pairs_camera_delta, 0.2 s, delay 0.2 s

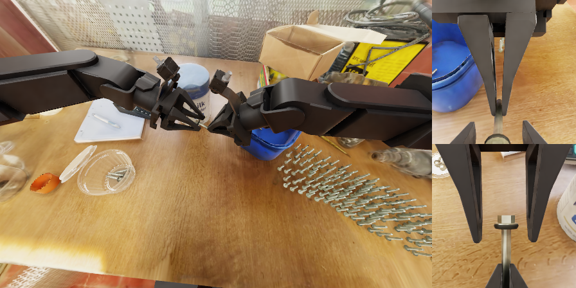R -8 -39 333, -76 17 62, 24 -82 51, 5. L -44 -53 325, 86 41 29, -22 83 -52, 33. Base. Camera 410, 1 -52 -85

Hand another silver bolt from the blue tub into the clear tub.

R: position x=-1 y=-1 z=-1 rotation rx=+0.2 ry=+0.0 rz=-0.1 grip=-5 | L: position x=+1 y=+2 z=+0 rotation rx=+0.2 ry=+0.0 rz=+0.3 grip=+1 | base forward=+0 left=+0 turn_left=+0.0
